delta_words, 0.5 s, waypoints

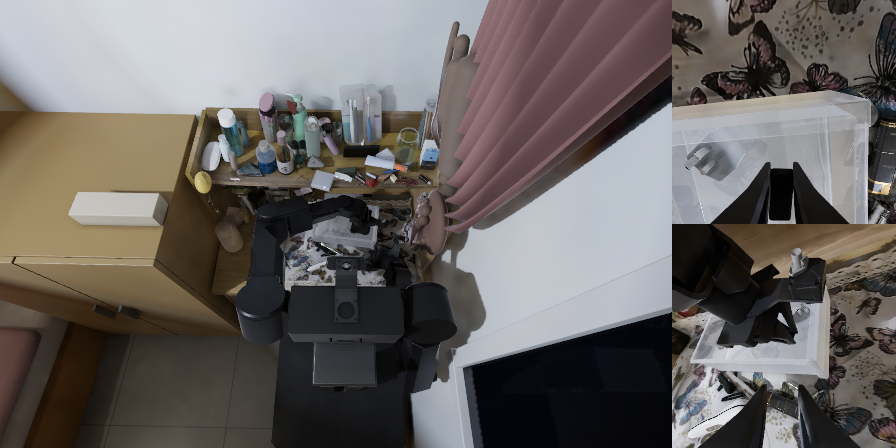R 165 1140 497, -26 50 82, 91 42 3, 21. L 125 1237 610, 24 97 0, -24 6 -97, 15. Camera 1303, 1 89 46, 100 -1 0

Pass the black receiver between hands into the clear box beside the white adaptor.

R right 2 down 1 near 2 tipnear 1 tipright 2 open 1 L left 9 up 34 near 10 tipaway 11 cw 16 tipright 12 close 15
